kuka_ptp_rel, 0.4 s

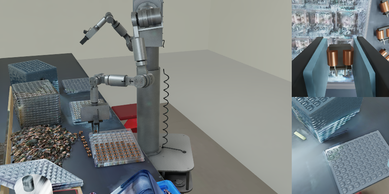R joints 127 -86 71 105 0 -96 -161, 527 -413 405, 72 -2 -69, -1 -100 2, 82. L joints -81 -76 109 -99 -8 85 -130, 287 465 76, 1 3 -100, 95 33 2, 18. Torso joints 138. Base. Camera -68 2133 885, 4 -94 -34, -100 -5 0

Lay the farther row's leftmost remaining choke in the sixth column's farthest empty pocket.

L: PTP_REL {A1 21.49, A2 9.55, A3 -0.46, A4 -11.39, A5 0.80, A6 -11.90, A7 -4.70}
L: GRIP(14.7)
